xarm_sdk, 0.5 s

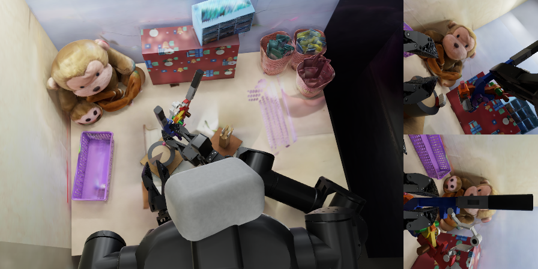R 424 107 242, 69 67 -27, 70 -71 5, 18. L 345 174 130, 97 19 13, 23 -82 -53, 35. Camera 6 15 1266, 35 -2 -93, -10 -99 -2
right.set_servo_cartesian([424.3, 106.6, 241.6, 170.1, -74.2, 54.1])
right.set_gripper_position(166)
left.set_servo_cartesian([345.3, 174.3, 129.9, -76.4, -57.1, -90.5])
left.set_gripper_position(323)

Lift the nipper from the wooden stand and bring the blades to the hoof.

right.set_servo_cartesian([422.6, 123.2, 227.8, 179.8, -74.5, 45.5])
right.set_gripper_position(0)
left.set_servo_cartesian([345.2, 174.3, 129.8, -76.4, -57.1, -90.6])
left.set_gripper_position(333)
